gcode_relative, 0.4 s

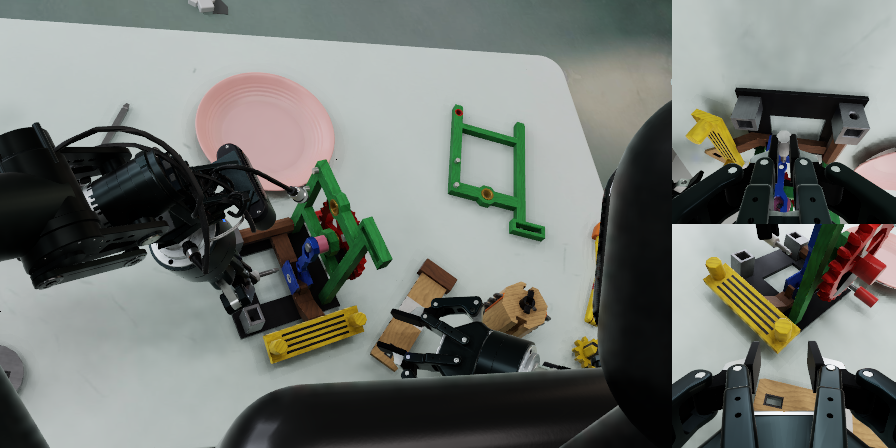R 250 -130 65, 53 65 -54, 84 -51 21, 40. L 331 44 61, 6 -51 -86, 96 26 -9, 12. Camera 3 203 857, 42 -30 -85, -15 -95 27

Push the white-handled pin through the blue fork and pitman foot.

T1 G91 G1 X8.7 Y12.4 Z-10.5 A0.0 B0.0 C0.0 S40.4
T2 G91 G1 X0.0 Y0.0 Z0.0 A0.0 B0.0 C0.0 S0.0
